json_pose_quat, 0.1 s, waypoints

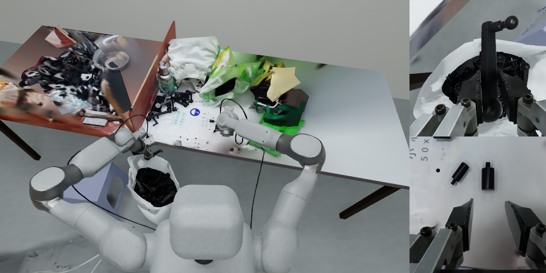R 656 -95 86, 43 -3 -90, -8 -100 0, 35. L 539 292 2, 25 -23 -94, -75 -66 -4, 16. Camera -118 8 1173, 56 0 -83, 3 -100 2
{"right": {"position": [0.656, -0.095, 0.086], "rotation": [0.007, 0.974, -0.041, 0.223], "gripper": 0.035}, "left": {"position": [0.539, 0.292, 0.002], "rotation": [0.054, 0.895, -0.411, 0.165], "gripper": 0.016}}

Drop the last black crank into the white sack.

{"right": {"position": [0.656, -0.096, 0.086], "rotation": [0.009, 0.974, -0.040, 0.222], "gripper": 0.036}, "left": {"position": [0.516, 0.312, -0.056], "rotation": [0.056, 0.923, -0.354, 0.143], "gripper": 0.000}}
